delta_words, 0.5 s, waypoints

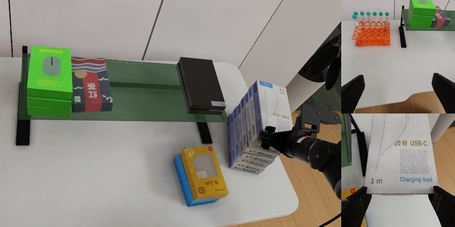R 487 661 507, 4 75 66, 100 0 -7, 82. L -145 592 180, -9 53 84, 99 -6 15, 100. Camera 859, 23 76 60, 96 -29 0

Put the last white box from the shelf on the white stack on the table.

R right 1 down 4 away 1 tipaway 0 close 12 L tipaway 0
